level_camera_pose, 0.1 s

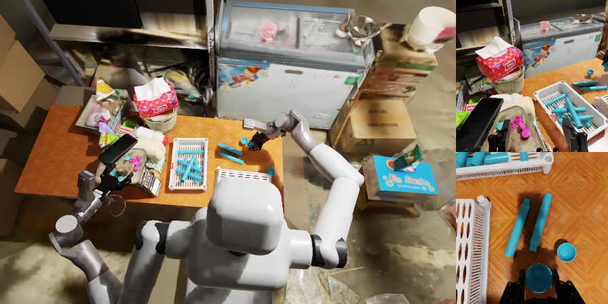R 128 1154 638, -49 87 6, 12 0 99, 34. L -385 953 412, 42 27 87, 90 3 -44, 70. Camera 1257, 1 89 46, 100 -1 0
R532788410451587506512500599034 L404738353542527587590503456070

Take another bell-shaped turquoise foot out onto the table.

R536795414451587509519500598022
